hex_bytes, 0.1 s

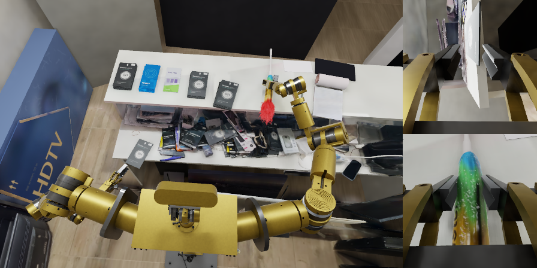R 433 1105 913, 14 70 70, 98 0 -21, 32. L -455 1443 488, 51 16 84, -8 99 -13, 33. Camera 1464, 2 89 45, 100 -2 0

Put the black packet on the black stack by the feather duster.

81E7FE7D4800800800FFF7F683F820800800800A41
